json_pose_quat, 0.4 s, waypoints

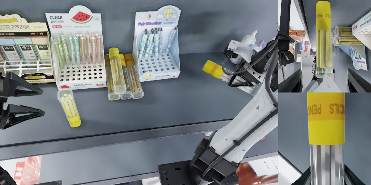R 244 -412 82, 18 24 -96, 70 -71 -5, 36. L 188 155 140, 13 -82 -55, 99 16 0, 60. Camera -85 -10 546, 55 -16 -82, -17 -98 8
{"right": {"position": [0.244, -0.412, 0.082], "rotation": [0.077, -0.916, -0.372, -0.127], "gripper": 0.036}, "left": {"position": [0.188, 0.155, 0.140], "rotation": [0.360, 0.572, 0.669, -0.308], "gripper": 0.060}}

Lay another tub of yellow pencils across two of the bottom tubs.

{"right": {"position": [0.273, -0.250, 0.120], "rotation": [0.076, -0.941, -0.287, -0.162], "gripper": 0.000}, "left": {"rotation": [0.360, 0.572, 0.669, -0.309]}}
